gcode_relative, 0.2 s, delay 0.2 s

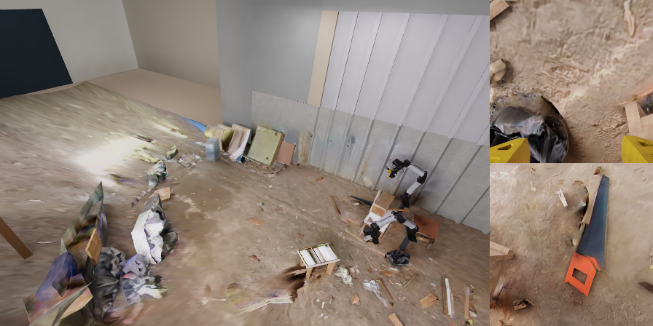R 275 -314 305, 46 -1 -89, -2 -100 0, 94. L 353 465 -75, -24 -2 -97, 49 -86 -11, 50. Camera 1019 2453 2089, 32 -75 -58, -92 -39 0

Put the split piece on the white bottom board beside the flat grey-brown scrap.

T2 G91 G1 X-28.9 Y19.3 Z-25.7 A-1.8 B2.4 C-6.3 S49.2
